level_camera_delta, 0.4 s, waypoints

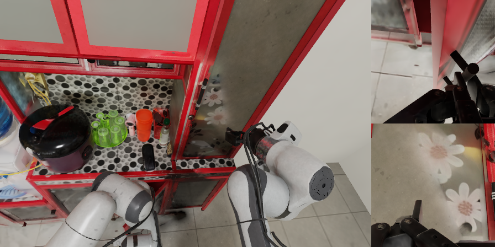R 283 558 441, -17 58 80, -98 1 -21, 87. L -76 1378 230, -14 81 57, 97 0 25, 11. Camera 1095, 13 78 61, 99 -17 0

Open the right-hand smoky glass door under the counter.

R500500500500500500501 L528497487504503501490
